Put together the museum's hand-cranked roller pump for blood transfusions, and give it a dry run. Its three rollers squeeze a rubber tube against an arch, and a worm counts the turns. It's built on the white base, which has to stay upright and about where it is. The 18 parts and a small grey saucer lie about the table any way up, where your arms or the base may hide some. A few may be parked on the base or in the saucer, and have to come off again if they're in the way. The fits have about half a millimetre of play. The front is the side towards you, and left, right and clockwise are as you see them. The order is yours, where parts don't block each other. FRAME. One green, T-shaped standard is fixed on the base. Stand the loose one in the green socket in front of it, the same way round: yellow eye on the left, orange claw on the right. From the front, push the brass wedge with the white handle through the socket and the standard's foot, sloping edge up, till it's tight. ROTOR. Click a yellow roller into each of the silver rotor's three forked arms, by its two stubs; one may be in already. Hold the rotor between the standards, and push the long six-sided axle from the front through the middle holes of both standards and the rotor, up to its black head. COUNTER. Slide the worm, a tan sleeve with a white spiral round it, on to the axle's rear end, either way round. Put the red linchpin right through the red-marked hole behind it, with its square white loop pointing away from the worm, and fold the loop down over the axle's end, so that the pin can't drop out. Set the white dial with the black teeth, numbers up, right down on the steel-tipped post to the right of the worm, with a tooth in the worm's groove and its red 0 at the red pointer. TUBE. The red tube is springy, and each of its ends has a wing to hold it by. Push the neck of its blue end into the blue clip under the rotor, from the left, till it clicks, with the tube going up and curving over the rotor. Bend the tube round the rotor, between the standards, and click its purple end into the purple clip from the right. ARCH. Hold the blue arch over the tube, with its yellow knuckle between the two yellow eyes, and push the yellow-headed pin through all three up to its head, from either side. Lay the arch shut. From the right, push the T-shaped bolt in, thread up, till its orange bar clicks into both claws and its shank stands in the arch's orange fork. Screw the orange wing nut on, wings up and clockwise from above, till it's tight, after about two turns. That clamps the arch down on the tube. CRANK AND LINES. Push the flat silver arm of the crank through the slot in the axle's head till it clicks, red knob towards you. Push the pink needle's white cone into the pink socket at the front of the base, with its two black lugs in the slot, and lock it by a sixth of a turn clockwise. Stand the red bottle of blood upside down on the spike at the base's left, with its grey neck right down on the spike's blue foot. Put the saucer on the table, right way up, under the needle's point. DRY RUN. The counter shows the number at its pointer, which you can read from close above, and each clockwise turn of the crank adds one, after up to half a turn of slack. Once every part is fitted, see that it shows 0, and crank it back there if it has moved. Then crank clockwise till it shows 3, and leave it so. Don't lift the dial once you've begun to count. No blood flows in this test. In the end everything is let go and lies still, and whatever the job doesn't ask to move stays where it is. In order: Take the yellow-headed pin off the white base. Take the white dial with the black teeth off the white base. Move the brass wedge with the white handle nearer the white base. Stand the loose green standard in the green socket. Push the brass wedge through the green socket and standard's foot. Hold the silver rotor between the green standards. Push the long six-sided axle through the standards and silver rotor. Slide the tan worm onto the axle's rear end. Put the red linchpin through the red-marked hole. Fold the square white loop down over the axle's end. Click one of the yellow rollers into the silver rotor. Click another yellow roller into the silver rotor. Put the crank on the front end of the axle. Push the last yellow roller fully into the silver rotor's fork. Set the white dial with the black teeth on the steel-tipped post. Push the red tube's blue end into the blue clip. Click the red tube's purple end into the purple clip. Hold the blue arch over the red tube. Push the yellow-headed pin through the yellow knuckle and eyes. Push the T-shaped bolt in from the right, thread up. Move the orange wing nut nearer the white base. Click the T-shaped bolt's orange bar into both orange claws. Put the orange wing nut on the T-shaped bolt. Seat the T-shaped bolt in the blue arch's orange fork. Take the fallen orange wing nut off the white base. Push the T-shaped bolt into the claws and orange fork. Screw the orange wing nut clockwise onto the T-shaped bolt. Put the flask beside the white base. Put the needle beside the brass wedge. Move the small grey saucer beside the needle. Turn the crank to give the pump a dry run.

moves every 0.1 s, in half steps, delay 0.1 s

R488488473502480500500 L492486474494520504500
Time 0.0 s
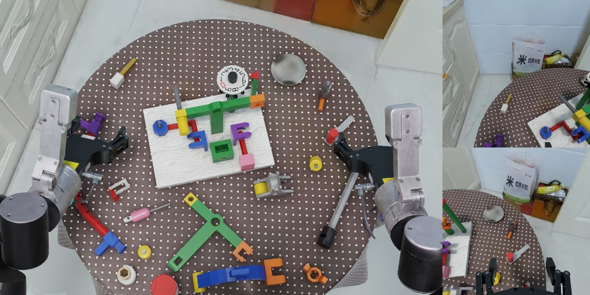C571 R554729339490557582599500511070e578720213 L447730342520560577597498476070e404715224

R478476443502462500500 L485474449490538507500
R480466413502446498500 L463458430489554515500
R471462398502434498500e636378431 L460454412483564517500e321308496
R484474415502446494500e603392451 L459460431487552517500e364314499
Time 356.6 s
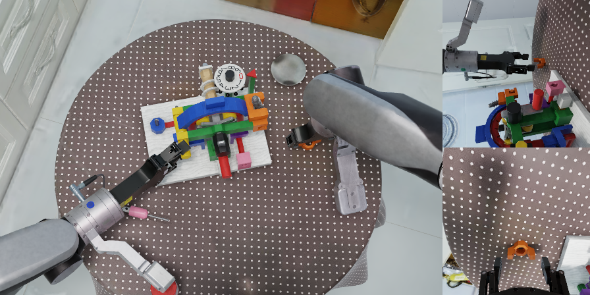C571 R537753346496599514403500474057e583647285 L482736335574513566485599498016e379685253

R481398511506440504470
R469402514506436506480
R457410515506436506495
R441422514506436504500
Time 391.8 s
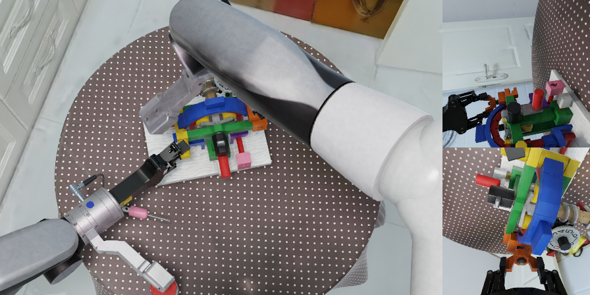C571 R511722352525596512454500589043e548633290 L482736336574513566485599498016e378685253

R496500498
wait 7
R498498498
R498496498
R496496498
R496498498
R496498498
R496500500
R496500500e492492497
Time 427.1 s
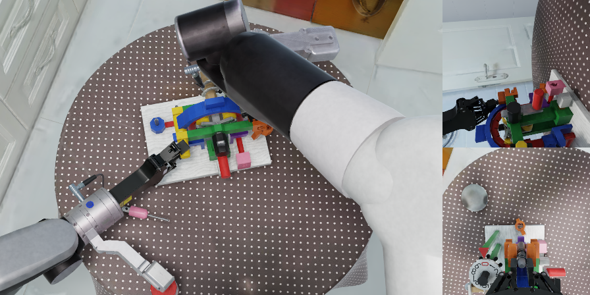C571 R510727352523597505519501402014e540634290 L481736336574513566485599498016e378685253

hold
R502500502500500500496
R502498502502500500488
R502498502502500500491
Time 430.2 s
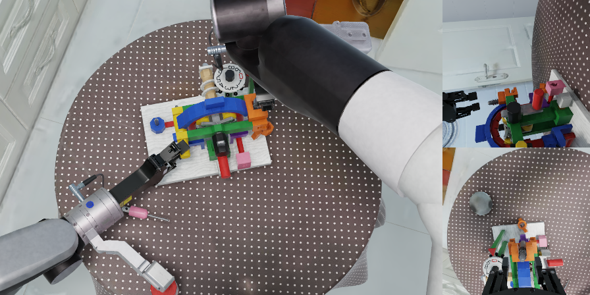C571 R515716352511599509504508400037e554626287 L481736336574513566485599498016e378685253

R516508499516558553500
R516512495514558555500
R516514495514556555500
R518518495509558549500
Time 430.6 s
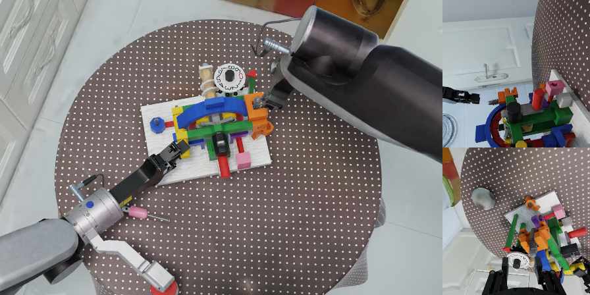C571 R517716354479594525459515410037e583634282 L481736336574513566485599498016e378685253

R518520493507560546500
R516520495503560540500e559558460
R514522495496560534500e538540469
R514520503490560527500
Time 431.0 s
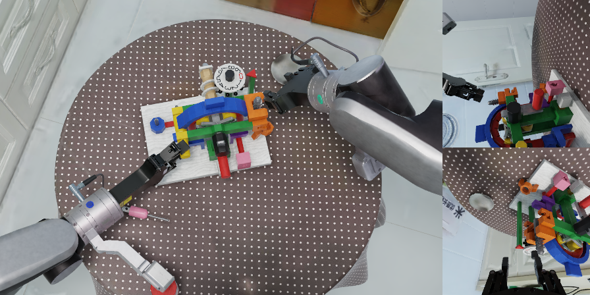C571 R520718355466583543422500438037e599650274 L481736336574513566485599498016e378685253

R510522501484560525500
R508522503477562522500
R506524504471560520500
R503522510465558516500
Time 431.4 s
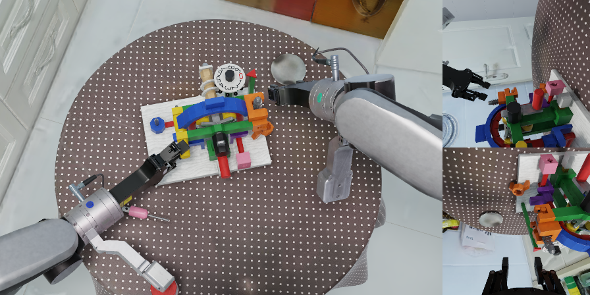C571 R523721356472583548405482475037e601654273 L481736336574513566485599498016e378685253

R503522512459560513500
R499520514453560511500
R499520512451558509500
R499520516451560509500
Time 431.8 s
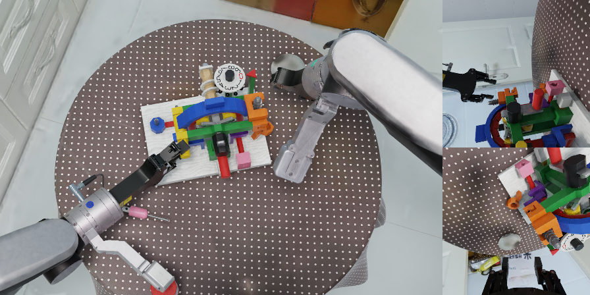C571 R525726357482594528409473532037e590656281 L481736336574513566485599498016e378685253

R497522514451560509500
R495532510453556509500
R490540505454552509500e404504534
R479572487466534506500e421516523
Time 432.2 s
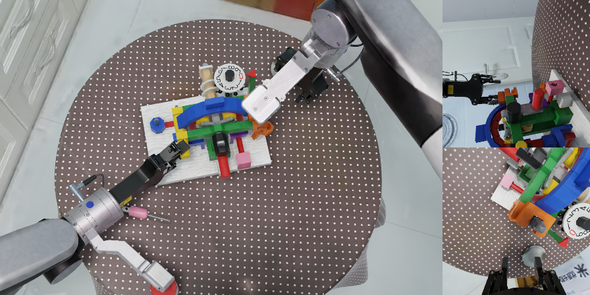C571 R525731359480598500434487574037e575659289 L481736336574513566485599498016e378685253

R479594481480520499500
R472592470484510503500
R476574474490504503500
R485538487
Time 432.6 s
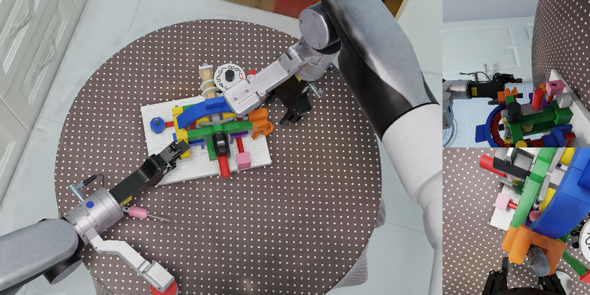C571 R521745356478597489445497583037e564664291 L481736336574513566485599498016e378685253

R493516492
R498504500
hold
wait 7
R498506498
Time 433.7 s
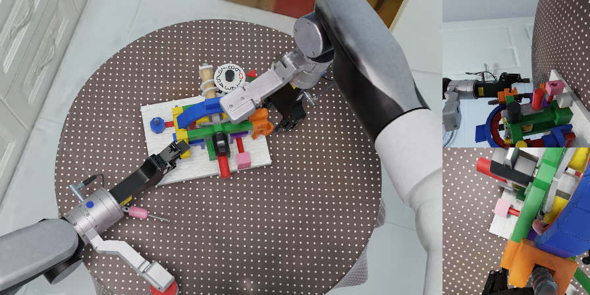C571 R520750354477597488445498583037e563666291 L481736336574513566485599498016e378685253

R496512498
R496514496
R498510498
R498510498
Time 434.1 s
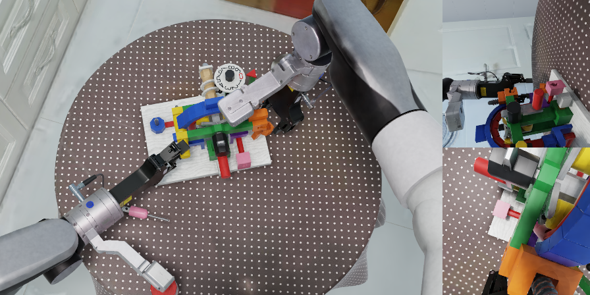C571 R519752354477597488445497583037e562667291 L481736336574513566485599498016e378685253

R496514498e492492503
R496516496e490492503
R504508502
R498506500
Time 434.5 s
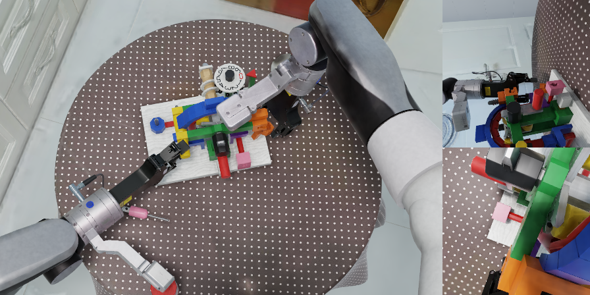C571 R518755353477597487445498583037e561667291 L481736336574513566485599498016e378685253

R496510498
R496514496
R498512498
R496512498
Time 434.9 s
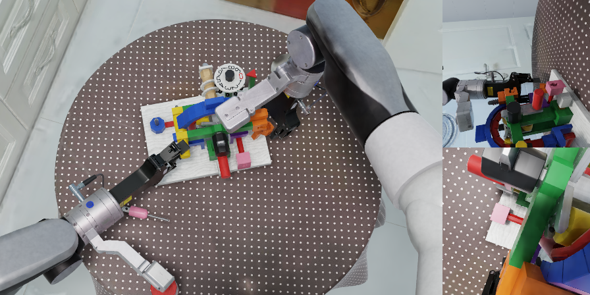C571 R518757353477597488445497583037e560668291 L481736336574513566485599498016e378685253

R496514498
R496514496e490496503
R498512498e492492503
R504502502
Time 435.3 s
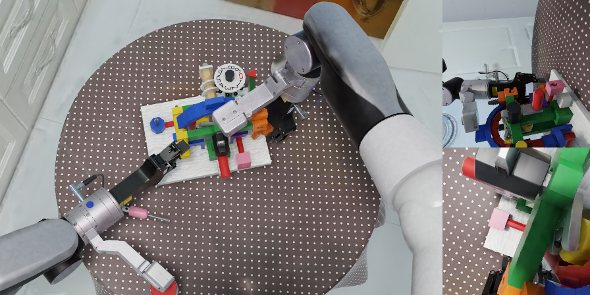C571 R516760352476596487445497584037e559669291 L481736336574513566485599498016e378685253

hold
hold
hold
hold
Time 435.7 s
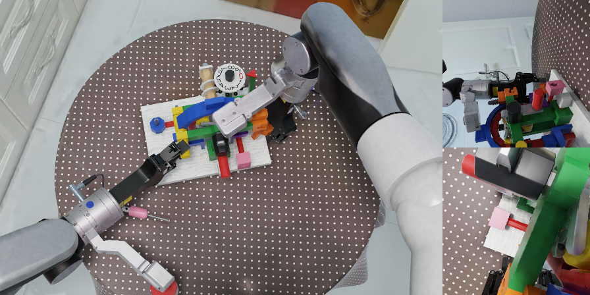C571 R517760353477597487445498583037e558668292 L481736336574513566485599498016e378685253

hold
R502500502500502500463
R500500502500500500463
R500500500500500500475
R498500498500500500477
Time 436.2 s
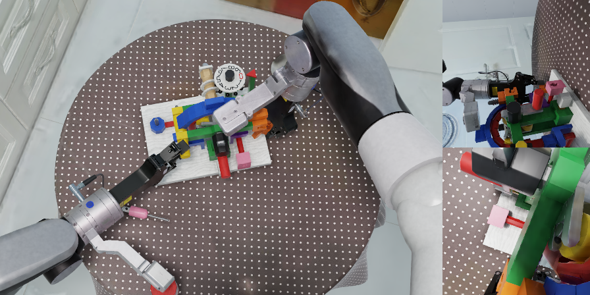C571 R517760353477597488445497584023e558668292 L481736336574513566485599498016e378685253

R500502498500500500477
R502500500500500500477
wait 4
R508486503
R514472505
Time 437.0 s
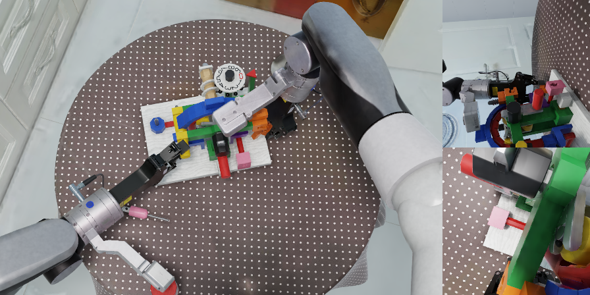C571 R517760353477597488445497584023e558668292 L481736336574513566485599498016e378685253

R539460507
R558458504
R567468488503486492490
R560480470503472484490
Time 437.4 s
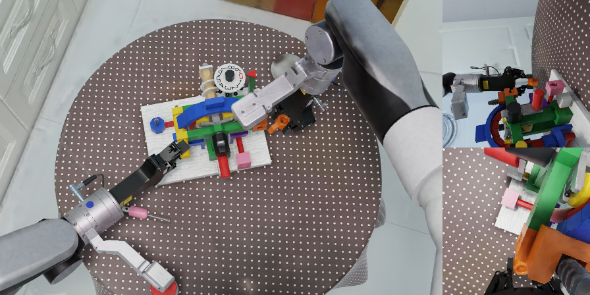C571 R526753353479597488443498582023e565662291 L481736336574513566485599498016e378685253

R541492447504452472490
R532500434508438463490e508430499
R519502425508430463490e496426500
R527500428507430459490
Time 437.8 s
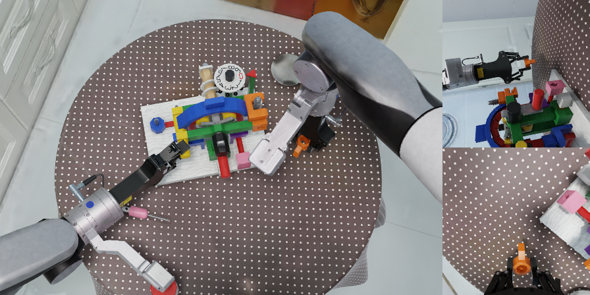C571 R534753342504599488419510557023e571652290 L481736336574513566485599498016e378685253

R519502427505432462490
R517504425505432462490
R517504427505434462490
R517504427505434462490
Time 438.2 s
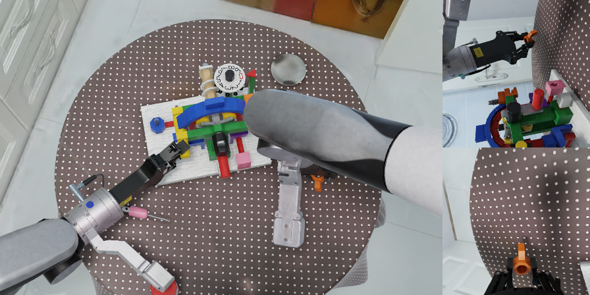C571 R539753329532595501407531520023e569643290 L481736336574513566485599498016e378685253

R512518445504452472490
R507530461501468482490
R505532482499486492490e494530506
R499530488e506534504
